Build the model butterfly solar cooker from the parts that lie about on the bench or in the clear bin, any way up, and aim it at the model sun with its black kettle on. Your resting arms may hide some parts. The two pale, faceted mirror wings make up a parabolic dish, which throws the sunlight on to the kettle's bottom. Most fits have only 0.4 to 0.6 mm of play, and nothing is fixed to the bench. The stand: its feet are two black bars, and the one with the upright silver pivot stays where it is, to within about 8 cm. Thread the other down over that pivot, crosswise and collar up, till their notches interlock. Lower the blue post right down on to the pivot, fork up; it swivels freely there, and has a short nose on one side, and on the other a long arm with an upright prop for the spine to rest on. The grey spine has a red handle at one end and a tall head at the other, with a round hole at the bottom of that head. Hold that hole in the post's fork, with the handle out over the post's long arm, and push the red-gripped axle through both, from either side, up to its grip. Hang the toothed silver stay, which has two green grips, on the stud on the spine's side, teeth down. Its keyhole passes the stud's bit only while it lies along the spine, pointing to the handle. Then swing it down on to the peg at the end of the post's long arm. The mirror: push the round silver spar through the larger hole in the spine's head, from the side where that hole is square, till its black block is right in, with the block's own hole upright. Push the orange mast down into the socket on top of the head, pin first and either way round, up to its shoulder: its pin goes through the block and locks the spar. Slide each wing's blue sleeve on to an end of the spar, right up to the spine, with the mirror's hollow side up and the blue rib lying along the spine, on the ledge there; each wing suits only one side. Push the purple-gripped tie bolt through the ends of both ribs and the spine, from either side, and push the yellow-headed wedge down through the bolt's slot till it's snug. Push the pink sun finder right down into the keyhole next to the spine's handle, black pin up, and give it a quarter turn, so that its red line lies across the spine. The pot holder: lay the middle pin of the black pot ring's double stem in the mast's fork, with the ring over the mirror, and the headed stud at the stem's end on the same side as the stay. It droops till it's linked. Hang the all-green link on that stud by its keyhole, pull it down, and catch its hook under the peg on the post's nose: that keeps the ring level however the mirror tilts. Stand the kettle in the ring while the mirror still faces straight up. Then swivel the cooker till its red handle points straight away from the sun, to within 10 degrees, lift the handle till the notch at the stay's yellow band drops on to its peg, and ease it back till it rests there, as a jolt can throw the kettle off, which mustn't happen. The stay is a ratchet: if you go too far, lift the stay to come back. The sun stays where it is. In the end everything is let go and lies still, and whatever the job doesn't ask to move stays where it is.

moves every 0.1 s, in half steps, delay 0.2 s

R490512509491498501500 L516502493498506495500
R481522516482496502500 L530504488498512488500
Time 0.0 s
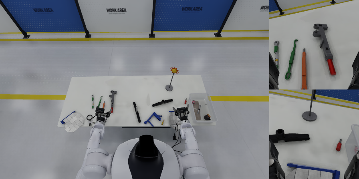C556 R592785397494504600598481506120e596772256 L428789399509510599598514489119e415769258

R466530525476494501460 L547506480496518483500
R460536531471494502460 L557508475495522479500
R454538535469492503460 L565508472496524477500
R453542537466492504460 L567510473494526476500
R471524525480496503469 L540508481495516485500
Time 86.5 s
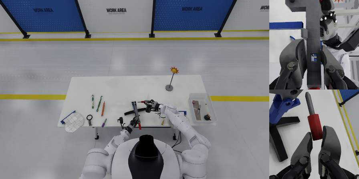C556 R515791408418526550523435572017e603760307 L501791373557506582507400502022e420771258

L500504500
L500504500
L500504500
L500504500
hold
hold
hold
hold
L499502497498500499490
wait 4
L499504497
L497506497498502499490
L499504497
L499504497
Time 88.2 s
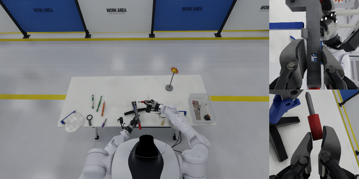C556 R515791408418526550523435572017e603760307 L501791374557506582507400503022e420771258

L501504498
L501504498
L501504498
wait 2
L499504497500502500490
L497504497499504502490
L497504497
hold
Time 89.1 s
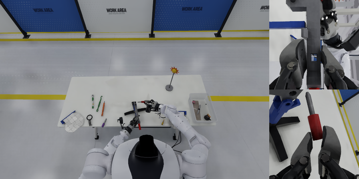C556 R515791408418526550523435572017e603760307 L501792373558507581507400503022e420771258

L499496502
L499496502
L499496502
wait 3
R501516498496498494490
R500528496494498487490
R501530496493500484490
R500518496495500491490
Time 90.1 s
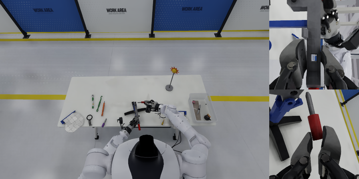C556 R515793408418529549521435573017e603760307 L501793373559508580508400504022e419771258

R497510497496498494490
R499512497496498494490
R500514500497500492490
R501518498497500492490
R499516497497500492490
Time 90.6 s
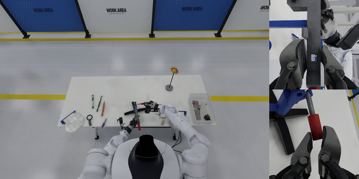C556 R515797407420538547515437576017e603759308 L501793373559508580508400504022e419771258

R501514498497500492490
R500506500
hold
hold
hold
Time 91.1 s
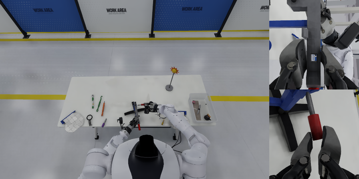C556 R515800407422543546512438578017e602759309 L501793373559508580508400504022e419771258

hold
R497502501
R492502499
R486502499
R486500499
R488500497
R488500497
R484500498
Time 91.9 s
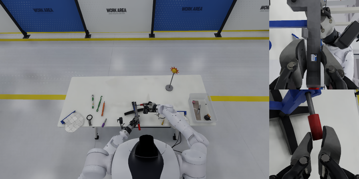C556 R513801406422543546511439578017e601760309 L501793373559508580508400504022e419771258

R484498496
R486498497
R483498495
R481498494
R479496494
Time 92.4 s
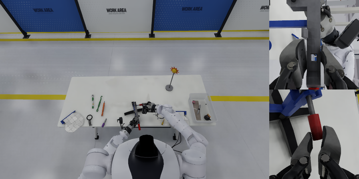C556 R511801407423544546512438578016e600760310 L501793373559508580508400504022e419771258

R477496493
R478496491
R476496490 L503500497
R474496490 L503500497
R472496489500496504490 L505500498
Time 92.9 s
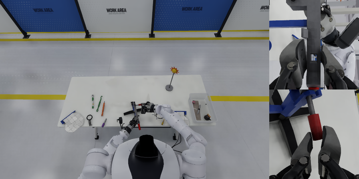C556 R509801407424544547512438578016e598760310 L500793373558508581508400504022e419771258

R472496489500496504490 L506500496
R475496488499496504490 L506500496
R475494488 L506498496
R477494489499496504490 L506498496
R477494487500496504490 L506498496
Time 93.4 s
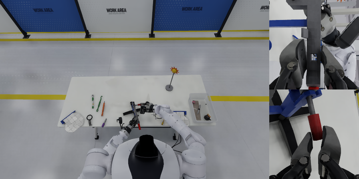C556 R507801407424544547512438577016e597761310 L500793373558508581508400504022e419771258

R479494487500496504490 L509498495
R479494487499494504490 L509498495
R479494487499494504490 L509498495
R481494488 L508498497
R482494486 L508498497
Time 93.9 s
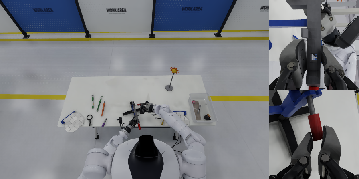C556 R507801407424544547512438578016e597761311 L500793373558508581508400504022e419771258

R480494486 L509498495
R481494488500494504490 L509498495
R481492488501492503490 L508498497
R483492489499492502490 L508498497
R485492490499490502490 L509498495
R484490491499488502490 L509498495
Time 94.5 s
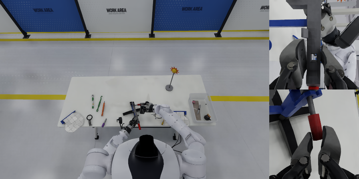C556 R507801407423544546510438577016e597760311 L500793373558508581508400504022e419771258

R486490492499488502490 L508498497
R488490493499490502490 L508498497
R490492494499490502490 L509498495
R489490496500490500490 L509498495
R491490496500492500490 L508498497
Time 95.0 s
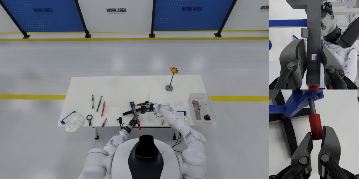C556 R507801407421546540504438579016e597759314 L500793373558508581508400504022e419771258

R489492496501494503490 L506498496
R489492496501494503490 L506498496
R491492496 L506498496
R494492500 L503498497
R494494500
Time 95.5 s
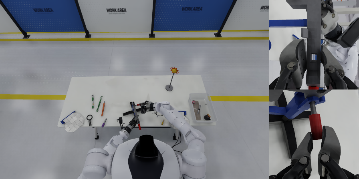C556 R506800406419546536500438579016e597757315 L500793373558508581508400504022e419771258

R496494500
R496494500
R497496501
R497496501
hold
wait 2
